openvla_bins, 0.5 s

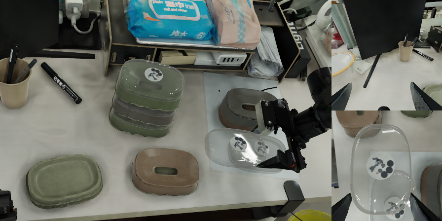R 203 80 917, -69 45 57, -1 -79 61, 82. L -324 109 647, -31 -70 64, 93 -8 37, 88. Camera 772, 21 -61 -76

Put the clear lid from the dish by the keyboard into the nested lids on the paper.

163 123 143 130 131 130 205 128 128 128 128 128 128 255
